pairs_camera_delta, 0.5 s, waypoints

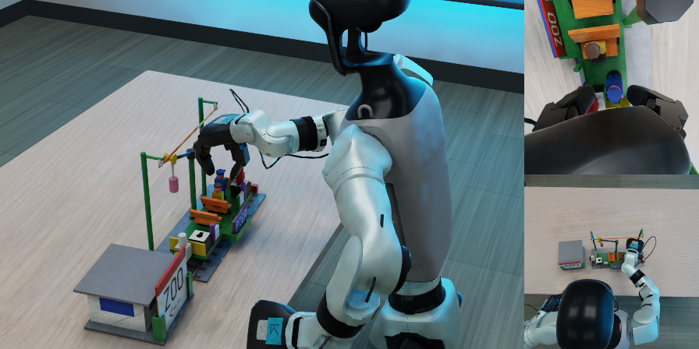R -81 -3 1549, 1 87 49, -89 -21 39, 37, tips -12 58 127, -12 104 125, -47 42 56. L 51 231 1212, 40 14 91, -88 -23 42, 0, tips 8 77 122, 7 83 124, 46 40 54. Camera 861, 0 -87 -50

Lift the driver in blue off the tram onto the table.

R: position x=-4 y=+19 z=+13 rotation rx=-0.5 ry=-0.1 rz=-0.4 grip=-2 thumb thumb_x=+0 thumb_y=+0 thumb_z=+0 index index_x=+0 index_y=+0 index_z=+0 | L: position x=+0 y=+0 z=+0 rotation rx=+0.0 ry=+0.1 rz=+0.0 thumb thumb_x=+0 thumb_y=+1 thumb_z=+0 index index_x=+0 index_y=+1 index_z=+0 middle middle_x=+0 middle_y=+0 middle_z=+0
